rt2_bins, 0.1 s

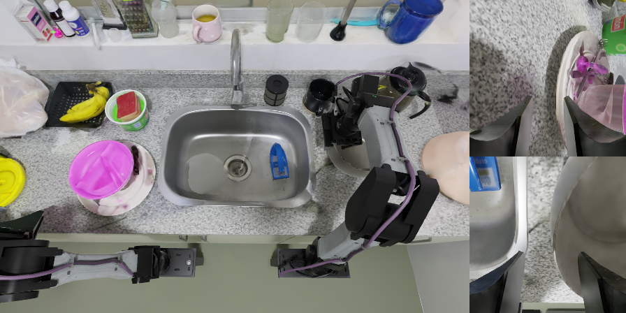R 343 -310 278, 25 -2 -97, 5 -100 3, 50. L 121 595 245, 91 17 -39, 42 -47 77, 28. Camera 3 -2 978, 40 1 -92, 1 -100 -1

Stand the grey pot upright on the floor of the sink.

0 128 128 125 128 129 129 136 128 128 128 128 128 128 169
